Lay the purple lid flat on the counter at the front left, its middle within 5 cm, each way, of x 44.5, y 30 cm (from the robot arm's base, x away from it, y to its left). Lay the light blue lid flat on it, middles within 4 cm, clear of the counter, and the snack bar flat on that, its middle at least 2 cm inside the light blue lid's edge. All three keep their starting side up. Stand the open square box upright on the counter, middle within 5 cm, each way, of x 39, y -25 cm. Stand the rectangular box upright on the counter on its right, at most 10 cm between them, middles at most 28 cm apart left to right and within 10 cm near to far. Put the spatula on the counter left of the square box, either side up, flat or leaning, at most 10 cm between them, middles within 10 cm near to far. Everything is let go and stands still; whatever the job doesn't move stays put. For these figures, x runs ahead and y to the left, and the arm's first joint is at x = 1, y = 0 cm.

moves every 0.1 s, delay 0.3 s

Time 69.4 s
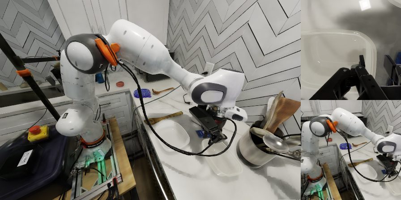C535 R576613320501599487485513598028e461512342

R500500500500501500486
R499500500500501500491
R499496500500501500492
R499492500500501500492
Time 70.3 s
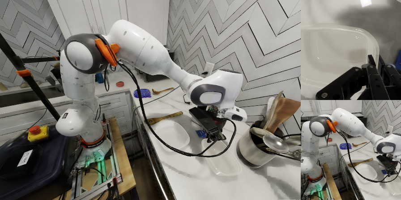C535 R577611320504599487485514598008e460511342

R496482500
R496490500
R497493500500500503492
R498493500
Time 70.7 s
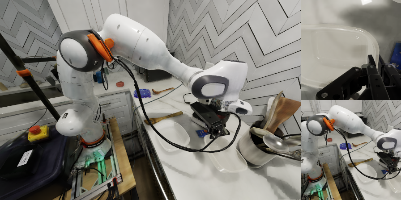C535 R577604320505599487486513598008e458510342

R500494500
R501497500
hold
hold
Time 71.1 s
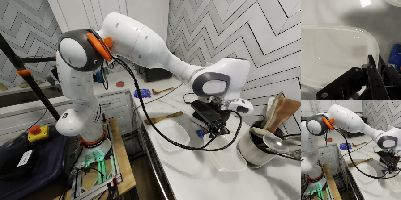C535 R576602320503599487486513598008e458510342

R500502500
R501502500
R501502500
R501502499
R501502499
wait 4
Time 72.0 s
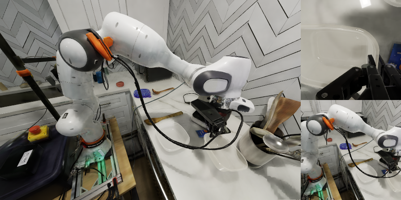C535 R576602320502599487486513598008e458510342

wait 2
R495497496500498500492
R489494492500496500492
R469494480500493500492
R450493469500490499492
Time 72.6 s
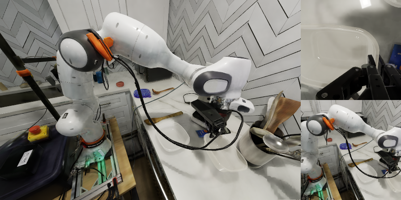C535 R576603319502599487485513598008e457509342

R431497460501488499492
R420501456501486498492
R425509464500486497492
R435517474500487497492
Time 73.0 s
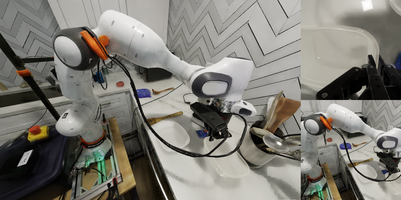C535 R567602309501599487475513596008e451506340

R454525489499490497492
R471531498499493497492
R484527502498495497492
R490521502498497498492
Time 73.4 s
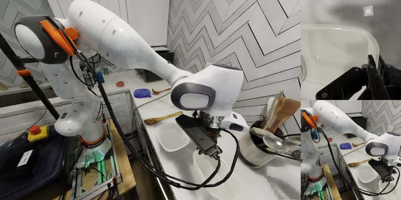C535 R551607300503599490466511593008e441502337

R493512501498498498492
R496506500498498498492
R497504500498498498492
R496504500498498498492
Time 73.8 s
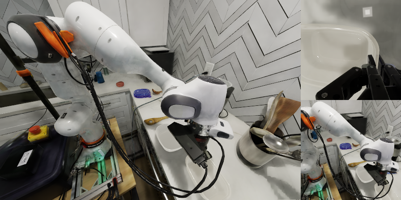C535 R549612301504599490464511593008e439502337

R496504500498499498492
R496504500498499498492
R495503500498499499520
R495502501499500499520
R495501502500500500519
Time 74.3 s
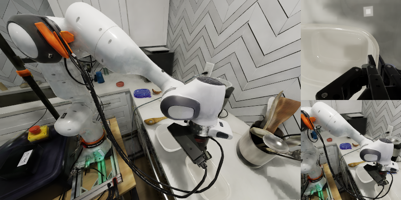C535 R549613300505599489463512592009e439502337

R497497501500501499510
R499494500
R500493499
R501496499
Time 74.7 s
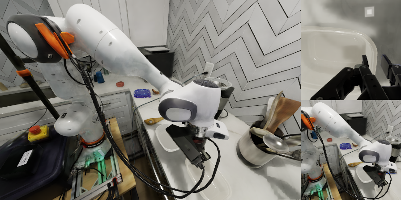C535 R548615301505599489462512592028e439501337

R500498500
hold
R500502501
hold
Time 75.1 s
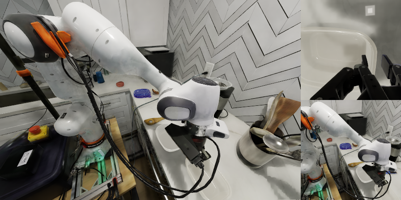C535 R548613301506599488463513592028e437501337

hold
hold
hold
hold
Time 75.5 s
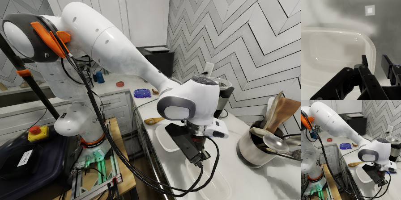C535 R548613301506599488464513592028e437501337

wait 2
R501495500500501500500
R500488501501502499500
R501482503502503497539
R502476505503504495539
R513476516505506493537
R523479528506507492527
R538485544508509489518
R552490556510510487509
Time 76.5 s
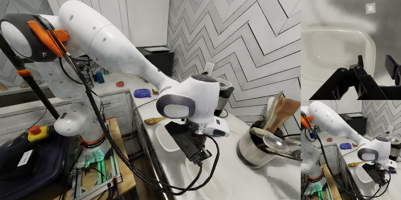C535 R549608302510599489468513594054e435501338

R561496563511511485500
R567502563511512485500
R568509559510512486500
R567513556510512486500
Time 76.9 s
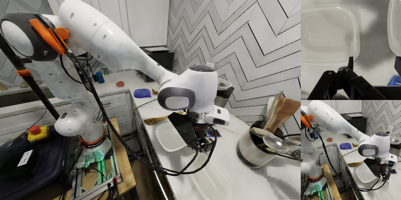C535 R559605315520598495477510597068e436501339

R559518546509511488500
R550521537508510489500
R536521523507508491500
R526518513506507493500
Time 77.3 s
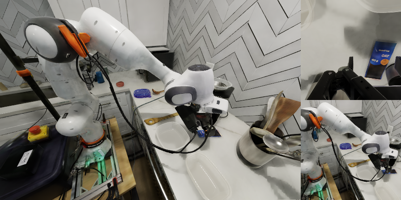C535 R576608334534594501490503599068e445504342

R517511505504505495500
R512504502503503497500
R510500502502502497500
R509498503
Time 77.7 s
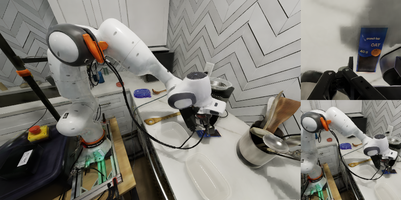C535 R582614338539592502496499600068e450506343

R508499503
R507499503
R506500502
R505501501
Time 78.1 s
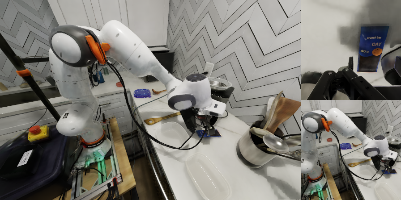C535 R582614338540591502497499600068e452506343

R504501500
R503501499
R502500498
hold
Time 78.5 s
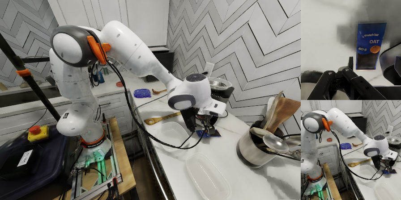C535 R584614339542591503498497600068e452507344

hold
hold
hold
hold
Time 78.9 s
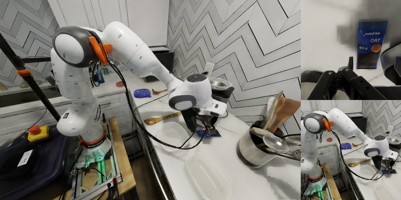C535 R584614338542591503498497600068e453507344

hold
hold
hold
hold
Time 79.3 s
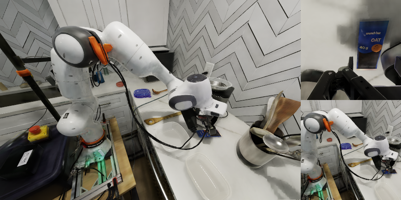C535 R584614338542591503497498600068e453507344

R498505501
R498511501
R498521502
R498530502
R498532502
R498531502
R498524502
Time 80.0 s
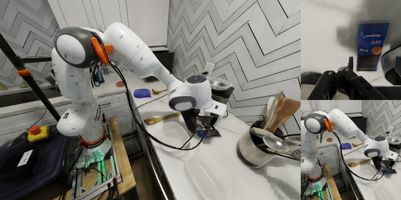C535 R584617339541591503497497600068e455508344

R497517502
R497509502
R497504502
R496501502
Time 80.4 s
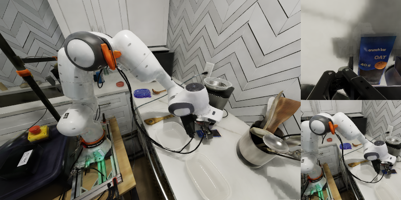C535 R585625339541591503498498600068e458510345

R496501502
R496501502
R496501502
R496501501500500500460
R496501500500500500460
R495502499500500501460
